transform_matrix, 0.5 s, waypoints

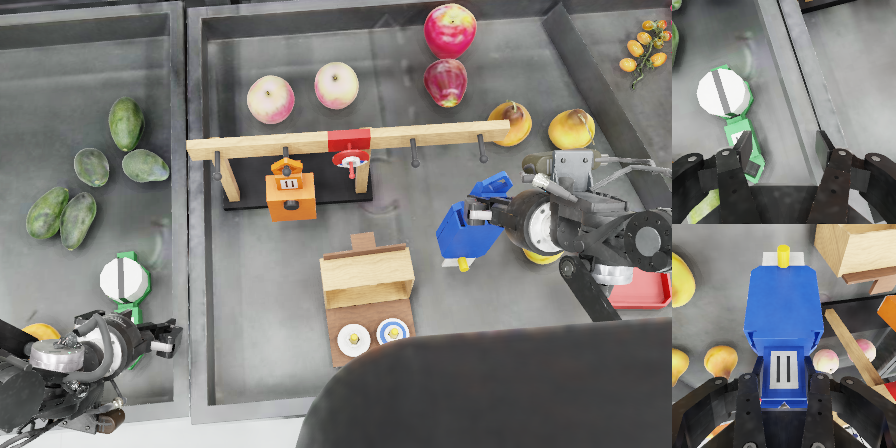R 423 -169 207, 50 24 -83, -9 97 23, 39. L 278 318 118, 40 -10 -91, -22 -98 1, 63. Camera 101 48 1053, 33 0 -94, -1 -100 0
right matrix: -0.862 -0.085 0.500 0.423 0.046 0.969 0.244 -0.169 -0.505 0.233 -0.831 0.207; gripper: 0.039
left matrix: 0.890 -0.222 0.399 0.278 -0.197 -0.975 -0.102 0.318 0.412 0.012 -0.911 0.118; gripper: 0.063

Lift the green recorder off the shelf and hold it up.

right matrix: -0.763 -0.169 0.624 0.438 -0.069 0.981 0.181 -0.170 -0.642 0.095 -0.760 0.198; gripper: 0.000
left matrix: 0.908 0.002 0.419 0.267 0.006 -1.000 -0.008 0.356 0.419 0.009 -0.908 0.086; gripper: 0.064
